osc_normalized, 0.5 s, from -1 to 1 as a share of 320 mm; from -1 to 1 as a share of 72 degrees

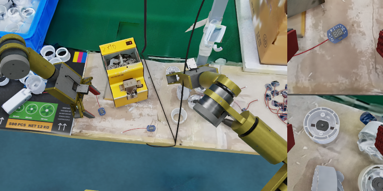R 611 -124 73, 57 24 -79, 40 -92 0, 81. L 461 165 50, -1 -47 -88, -100 3 0, 80. Camera 68 -45 947, 45 5 -89, 11 -99 0

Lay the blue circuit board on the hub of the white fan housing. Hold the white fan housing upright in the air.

[0.041, 0.047, -0.057, 0.005, -0.016, -0.037, -0.56, 0.001, -0.041, -0.054, 0.003, -0.003, 0.019, -0.48]
